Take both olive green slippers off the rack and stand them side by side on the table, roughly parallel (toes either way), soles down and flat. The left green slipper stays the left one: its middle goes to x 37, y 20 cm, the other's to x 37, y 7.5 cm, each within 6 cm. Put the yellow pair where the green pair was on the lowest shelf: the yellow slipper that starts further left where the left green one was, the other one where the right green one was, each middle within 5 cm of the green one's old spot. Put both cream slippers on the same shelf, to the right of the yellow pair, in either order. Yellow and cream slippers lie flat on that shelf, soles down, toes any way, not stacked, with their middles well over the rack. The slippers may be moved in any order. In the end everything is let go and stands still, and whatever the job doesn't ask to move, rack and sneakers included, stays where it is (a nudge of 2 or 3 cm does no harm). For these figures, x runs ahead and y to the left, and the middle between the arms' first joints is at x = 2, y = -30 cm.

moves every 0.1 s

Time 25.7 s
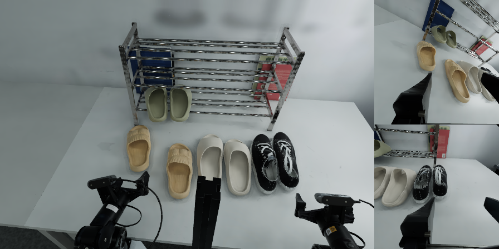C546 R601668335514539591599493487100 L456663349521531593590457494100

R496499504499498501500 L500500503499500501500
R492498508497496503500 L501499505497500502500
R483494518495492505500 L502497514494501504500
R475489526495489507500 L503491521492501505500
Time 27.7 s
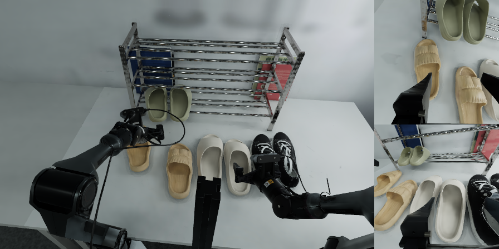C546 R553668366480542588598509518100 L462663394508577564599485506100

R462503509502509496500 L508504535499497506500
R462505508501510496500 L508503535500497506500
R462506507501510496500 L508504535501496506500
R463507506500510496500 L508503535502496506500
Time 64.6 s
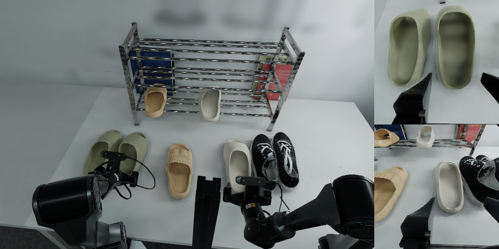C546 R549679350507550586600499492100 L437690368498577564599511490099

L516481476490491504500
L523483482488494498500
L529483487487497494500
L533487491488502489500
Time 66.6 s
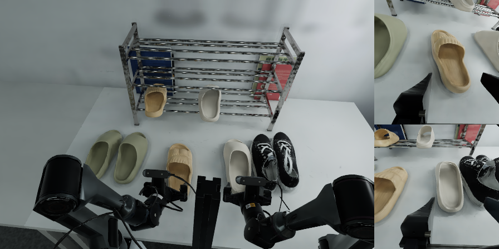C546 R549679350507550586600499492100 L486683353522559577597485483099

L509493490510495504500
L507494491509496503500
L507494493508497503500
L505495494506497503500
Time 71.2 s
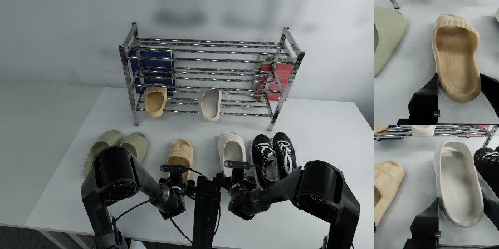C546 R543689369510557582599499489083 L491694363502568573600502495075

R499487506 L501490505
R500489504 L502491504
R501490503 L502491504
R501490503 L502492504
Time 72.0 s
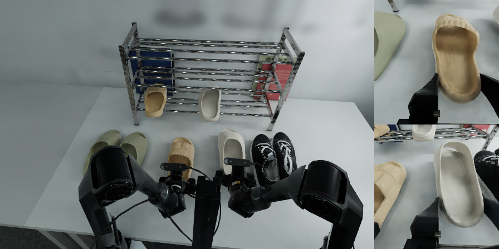C546 R543687370509556582599500489083 L492692364504567574600502494075

R501496501 L498498502
R501497501
hold
hold
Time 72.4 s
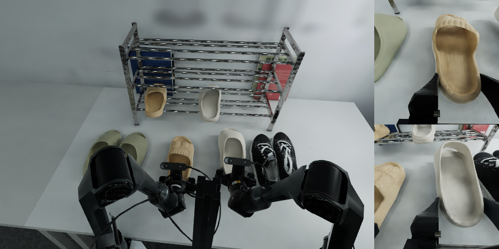C546 R543686370510555583599500488083 L491692364503567575600502494075

hold
hold
R500498504 L498497506501502499490
R500496508500500499490 L497493511502504499490
R500491518500501499490 L495488522503507498490
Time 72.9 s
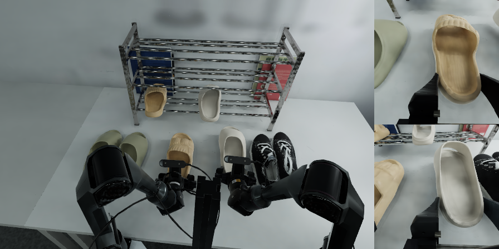C546 R543685372511555583599500487083 L491689368505564576600501493075

R500489525 L493487528503510498490
R501487529499502500490 L492488533502512498490
R502488530499502500490 L493489534502512498490
R502488530499502500490 L495491535501512498490
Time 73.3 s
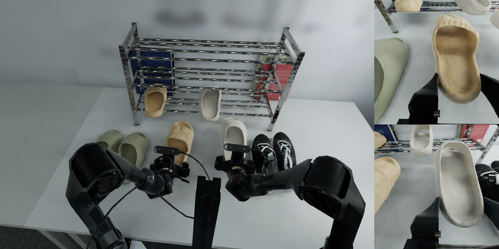C546 R544680382514554583599499484083 L487685380514561578598500483075

R503489530499502500490 L496491536500512498490
R503491531 L498489537500511498490
R504493531498501500490 L498488538499510498490
R504495532 L498489538498508499490
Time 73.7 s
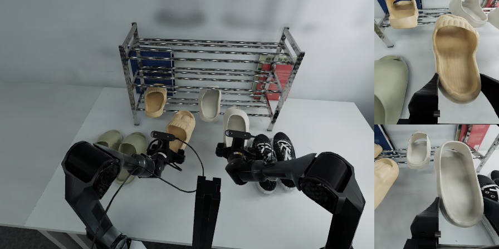C546 R546675391517553583598500481083 L485681391523559578596498473075

R503497532 L497491538497507500490
R503498532 L498492537496505501490
R503499532498498500490 L498492537495503502490
R503499533498497500490 L499491537493500503490
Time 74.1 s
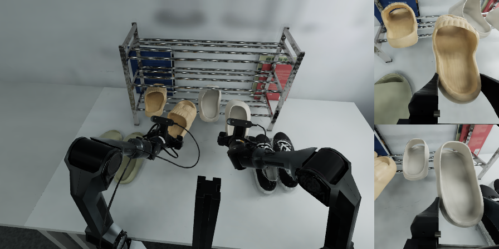C546 R549672403518553583598500479083 L485676406528560575594498467075

R503500534498496499490 L500491538492498503490
R503500534499495499490 L501491538491496504490
R503501534499495500490 L501493538490495504490
R503502534499494500490 L503494538491494503490
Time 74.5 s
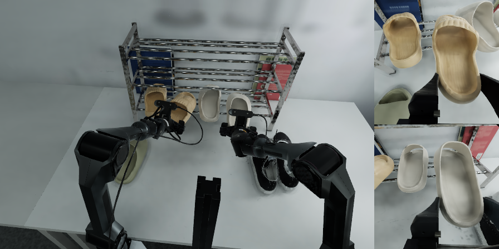C546 R552671414517553583598499481083 L486671420523566571595500470075

R503502534500494500490 L505496537492493502490
R504502534500493500490 L507499537495490501490
R504503533501493499490 L508502536497488501490
R501503523500494499490 L506503524499491501490
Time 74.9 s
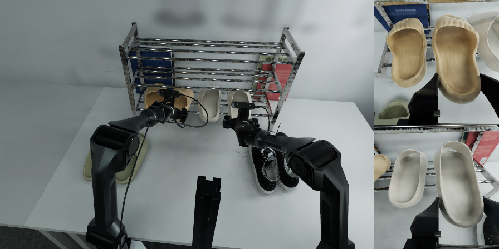C546 R555671424515553584599499483083 L486670432515569571598500479075

R500505521500494499490 L508506519500492501490
R500507521500494500490 L508507518502492500490
R501507521500494500490 L508507518502492500490
R501508517499494501490 L506508514502492500490
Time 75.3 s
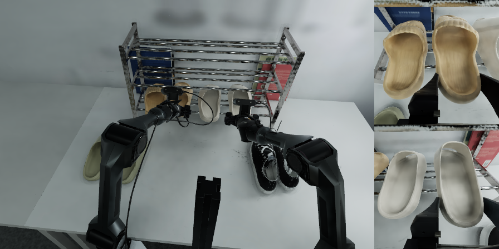C546 R558673431513552584599498486083 L489673440509567574599501488075

R500508512499494501490 L505509510501494500490
R498508509499495501490 L504509508501494500490
R497508508499495501490 L503508506500495500490
R497507508499496501490 L503507505500495500490
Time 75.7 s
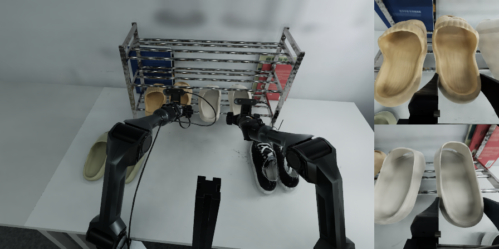C546 R559675434511553584599498488083 L490675443506566575600500492075

R497507507499496502490 L503506505500496500490
R497506507499496501490 L503506505501495500490
R497505506499496501490 L502505504501496501490
R495504504499497501519 L501503502500497501525
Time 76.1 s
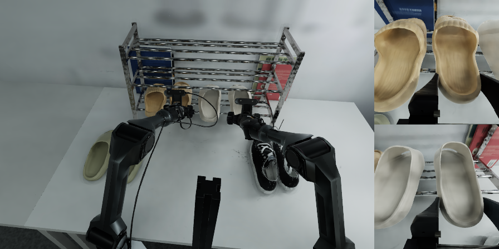C546 R560676436510553584599498489084 L491677445504564576600500495077

R494503502499497502519 L500501500500498501525
R494502501499497501516 L500501499499498501521
R495505500499497501500 L499503498
R495505500498497501500 L499503498
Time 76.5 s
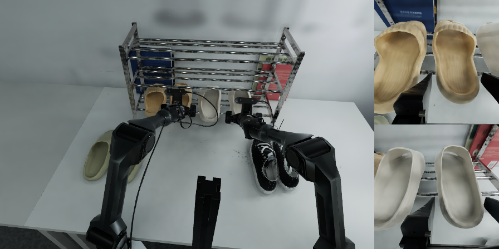C546 R560676436509553585600498490100 L491676445503564577600500496099

R495505500498498502500 L499504498
R496504499 L499504498
R498504499 L500504499
R500504500 L500503499
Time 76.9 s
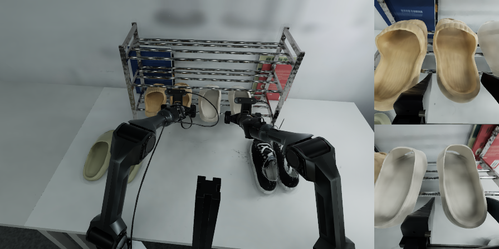C546 R559676436507554584600499492100 L491677445502564576600501497099

R500503500
R500502500
hold
hold
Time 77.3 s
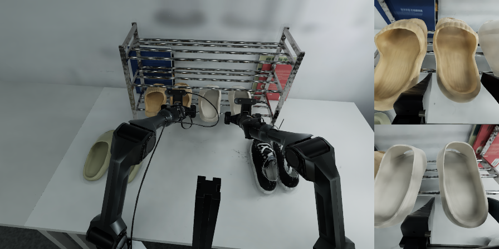C546 R559677436507554584600500492100 L491677445502565576600501497099

hold
R499496496 L500496495
R498493491500499499500 L501493491
R496486481 L501487480
R495479473 L501479473
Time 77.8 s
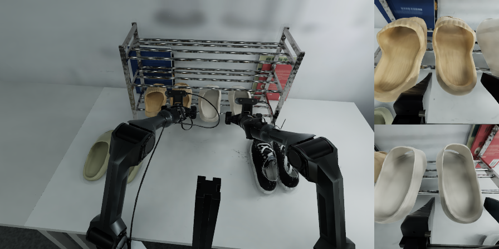C546 R559674434507554584600500492100 L491676441502565576600501497099

R495475468 L499474468500500500500
R495475465 L498473468
R499476464 L496473467
R501477463501501499500 L495475466
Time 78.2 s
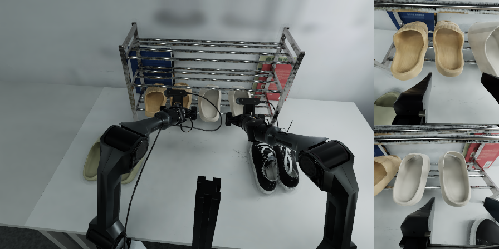C546 R557666423506554584600500493100 L491667431502565576600502496099

R502478463 L493476466
R503478463 L493476466
R503486474 L495484477
R502493485 L497492488
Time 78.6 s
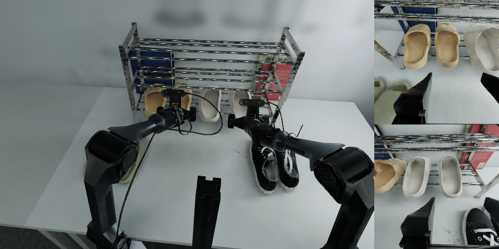C546 R557659414506553585600500493100 L490660422502565576600501497099

R502499493 L498498495
R502501495 L498500497
R502501496 L498499498
R502500496 L498498498
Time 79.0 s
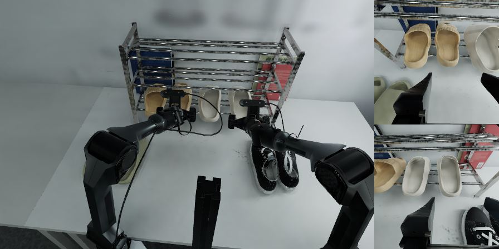C546 R558659414507553584600500492100 L490660421502565576600501497099

R501500497 L499499498
R500500498 L499499499
hold
hold
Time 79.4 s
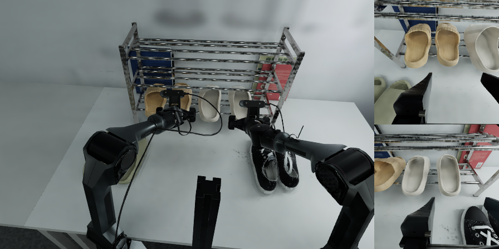C546 R558659413507553584600499492100 L489660421502565576600501497099

hold
hold
hold
hold
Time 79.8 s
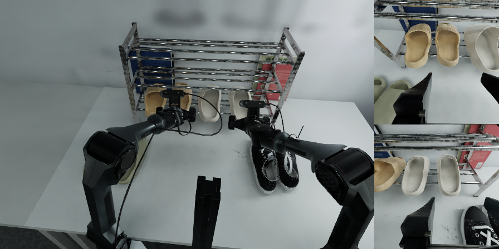C546 R558659413507553584600499492100 L489660421502565576600501497099

hold
hold
hold
hold
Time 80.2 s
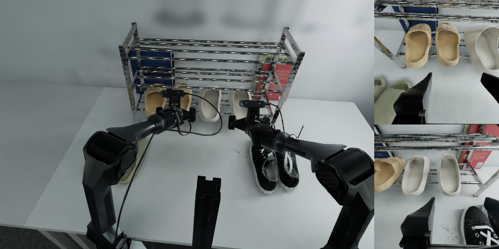C546 R558659413507553584600499492100 L489660421502565576600501497099

hold
hold
hold
hold
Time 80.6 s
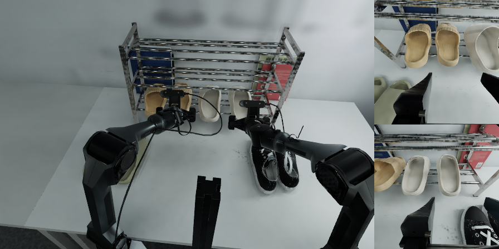C546 R558659413507553584600499492100 L489660421502565576600501497099

done
